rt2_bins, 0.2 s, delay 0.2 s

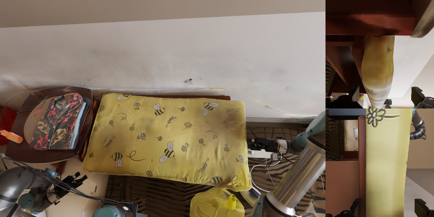R 459 -257 449, 5 100 0, 0 0 100, 88. L 217 682 460, 65 -76 0, 0 0 100, 87. Camera 19 20 1687, 46 16 -87, 9 -99 -13

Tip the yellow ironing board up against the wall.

0 128 128 131 128 128 128 0 133 126 128 128 128 128 0
